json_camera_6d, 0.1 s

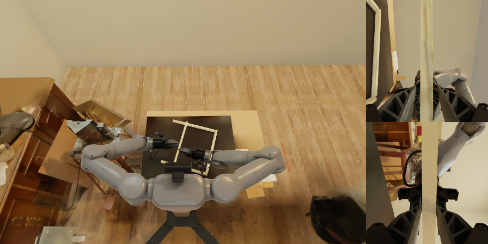R -19 174 1205, -97 -22 13, -1 -49 -87, 17. L -30 140 1223, 100 1 -2, -2 -50 -87, 28. Camera 1392, -1 -48 -88
{"right": {"position": [-0.019, 0.174, 1.205], "rotation": [-0.253, 0.846, -0.470, -0.006, -0.487, -0.873], "gripper": 0.017}, "left": {"position": [-0.030, 0.140, 1.223], "rotation": [0.021, -0.866, 0.499, -0.016, -0.499, -0.866], "gripper": 0.028}}

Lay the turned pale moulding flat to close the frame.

{"right": {"position": [-0.019, 0.174, 1.205], "rotation": [-0.254, 0.845, -0.470, -0.004, -0.487, -0.873], "gripper": 0.000}, "left": {"position": [-0.026, 0.140, 1.223], "rotation": [0.020, -0.867, 0.497, -0.014, -0.497, -0.867], "gripper": 0.027}}
